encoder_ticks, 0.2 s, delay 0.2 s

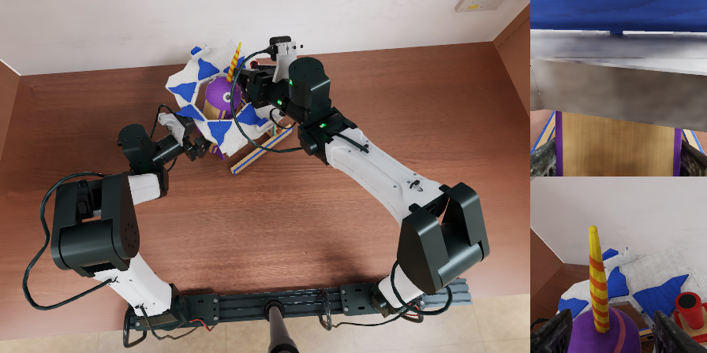R joints 26 105 77 17 -14 26, 490 42 277, 75 63 -20, 50 -73 -46, 49. L joints 7 114 47 56 60 10, 447 156 134, 58 -80 -11, -81 -59 0, 63. Camera 72 31 786, 32 -2 -95, -7 -100 0
2342,3242,2927,2236,1893,2342,49,2125,3350,2582,2683,2734,2167,63

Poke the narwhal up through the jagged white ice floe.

2364,3316,3035,2218,1893,2345,50,2125,3350,2582,2683,2734,2167,22
